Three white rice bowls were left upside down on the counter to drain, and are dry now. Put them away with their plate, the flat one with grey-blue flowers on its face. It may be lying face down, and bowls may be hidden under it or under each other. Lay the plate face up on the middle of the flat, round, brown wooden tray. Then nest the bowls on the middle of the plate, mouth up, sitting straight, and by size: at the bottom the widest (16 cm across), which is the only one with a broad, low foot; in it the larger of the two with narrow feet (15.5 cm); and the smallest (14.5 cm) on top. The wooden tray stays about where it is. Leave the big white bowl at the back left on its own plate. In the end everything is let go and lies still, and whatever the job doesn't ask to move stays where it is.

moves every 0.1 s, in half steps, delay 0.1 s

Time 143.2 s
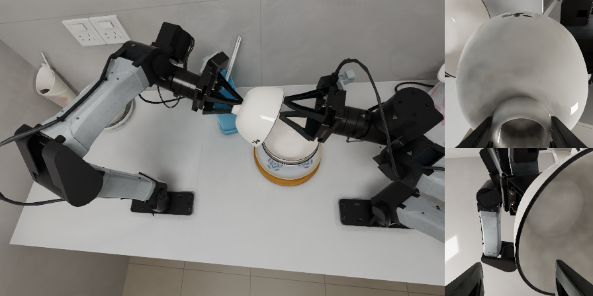C565 R515604315405490530490599501055 L491613324588537470536407489041

R495480514508508503500 L502482496501502492490
R493480515508508503500 L502482496501502492490
R491478513508506503500 L502482498501502492490
R491474513508506503500 L502484498502502494490
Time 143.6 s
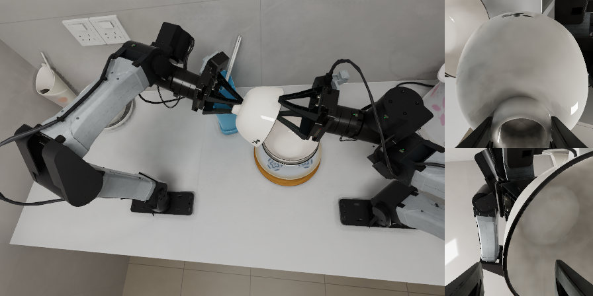C565 R513605316405491531490600499055 L491613324588536470535407489041

R495470512510506503500 L502486498
R499466510510508505500 L502488500
R501468508510506505500 L502488500
R503470508510506503500 L502488500
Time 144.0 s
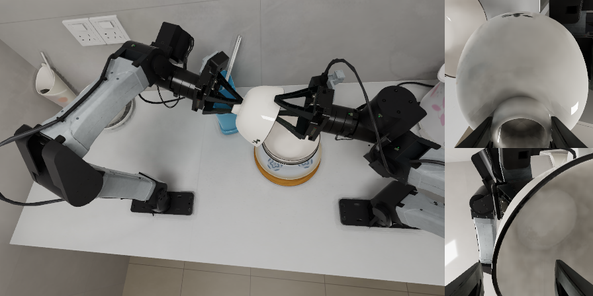C565 R511605317405491531490600499055 L491612323588536469534407489041

R505472508510506503500 L502488500
R505474508510506503500 L502490500
R505476508508506503500 L502490498
R505474508508506503500 L500494498
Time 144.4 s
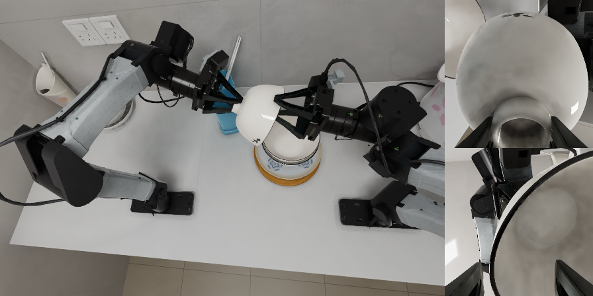C565 R511605317405491531490600500055 L491611324588535470533406489041

R505476508508506503500 L500494498
R505476508508506503500 L500494498
R505476508508506503500 L500494498
R505476508508506503500 L500494498
R505476508508506503500 L500494498
R502478506508504503500 L500494498
R502482504506504502500 L500494500
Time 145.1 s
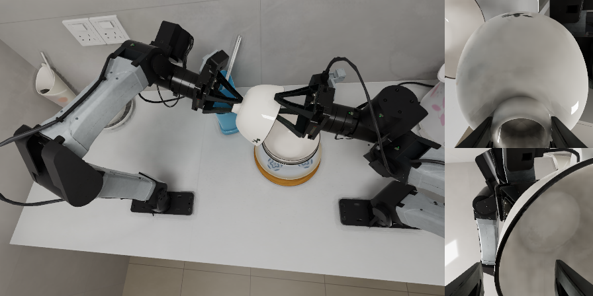C565 R511604318406489532489599501055 L491611323589535469533406488041

R502490502
hold
hold
hold
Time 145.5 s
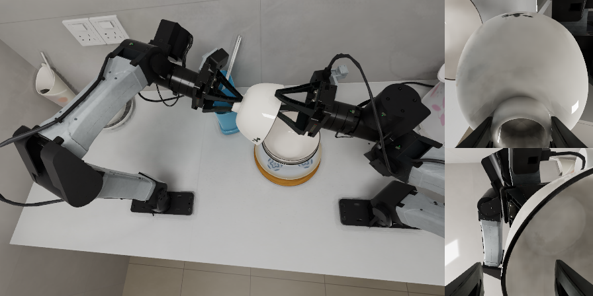C565 R511602318406488533488599504055 L491610324589534470532406487041

hold
hold
hold
R500504500
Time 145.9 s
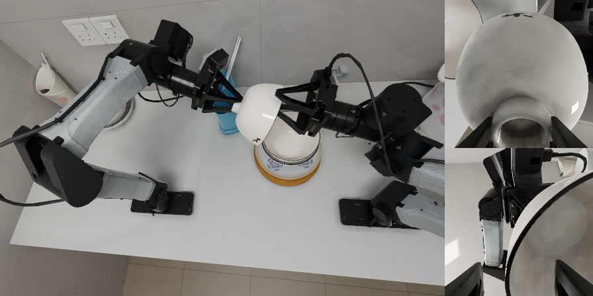C565 R512601318406488533488599504055 L491610323589535469532406488041

R500504500
hold
hold
hold
